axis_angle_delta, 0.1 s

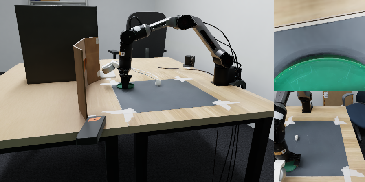R 486 -35 16, 7 0 -100, -7 -100 0, 86. Camera 622 932 300, -19 -93 -31, -98 20 0

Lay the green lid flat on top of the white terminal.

position: -0.4 0.0 1.4; rotation: 0.10 -0.99 0.00 0.8; gripper: 7.6
